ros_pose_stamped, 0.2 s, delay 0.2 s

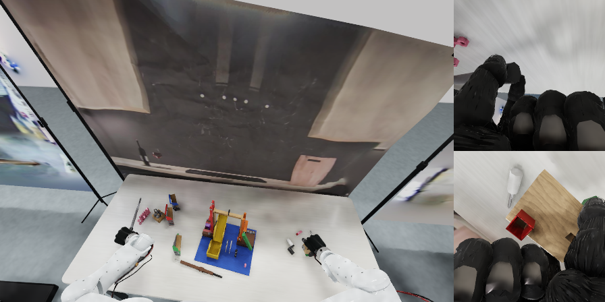R 415 -484 80, 2 8 -100, -100 -5 -3, 46, tips -13 -111 187, -15 -174 186, -4 -125 121, 9 -127 110, 20 -126 101. L 444 532 61, 69 4 -73, -8 100 -2, 17, tips 6 125 183, 0 162 182, 1 125 124, 13 124 111, 23 124 101. Camera -57 -39 1274, 71 3 -71, 5 -100 1
right_pose: {position: {x: 0.4148, y: -0.4838, z: 0.0801}, orientation: {x: -0.726, y: 0.686, z: 0.018, w: 0.037}}
right_gripper: {position: 0.0464}
right_thumb: {thumb_x: -0.0135, thumb_y: -0.1110, thumb_z: 0.1872}
right_index: {index_x: -0.0152, index_y: -0.1739, index_z: 0.1862}
right_middle: {middle_x: -0.0038, middle_y: -0.1249, middle_z: 0.1206}
right_ring: {ring_x: 0.0088, ring_y: -0.1274, ring_z: 0.1105}
right_little: {little_x: 0.0199, little_y: -0.1256, little_z: 0.1006}
left_pose: {position: {x: 0.4443, y: 0.5315, z: 0.0612}, orientation: {x: -0.039, y: 0.928, z: 0.006, w: 0.370}}
left_gripper: {position: 0.0172}
left_thumb: {thumb_x: 0.0058, thumb_y: 0.1253, thumb_z: 0.1835}
left_index: {index_x: -0.0003, index_y: 0.1619, index_z: 0.1818}
left_middle: {middle_x: 0.0011, middle_y: 0.1245, middle_z: 0.1239}
left_ring: {ring_x: 0.0128, ring_y: 0.1244, ring_z: 0.1111}
left_little: {little_x: 0.0233, little_y: 0.1237, little_z: 0.1011}

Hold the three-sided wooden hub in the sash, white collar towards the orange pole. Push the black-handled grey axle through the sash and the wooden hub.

right_pose: {position: {x: 0.3846, y: -0.4327, z: 0.1288}, orientation: {x: -0.797, y: 0.603, z: -0.037, w: -0.016}}
right_gripper: {position: 0.0000}
right_thumb: {thumb_x: -0.0139, thumb_y: -0.1117, thumb_z: 0.1872}
right_index: {index_x: -0.0152, index_y: -0.1740, index_z: 0.1862}
right_little: {little_x: 0.0198, little_y: -0.1256, little_z: 0.1005}
left_pose: {position: {x: 0.4613, y: 0.5352, z: 0.1022}, orientation: {x: 0.091, y: 0.910, z: -0.011, w: 0.404}}
left_gripper: {position: 0.0000}
left_thumb: {thumb_x: 0.0057, thumb_y: 0.1254, thumb_z: 0.1835}
left_little: {little_x: 0.0233, little_y: 0.1237, little_z: 0.1012}
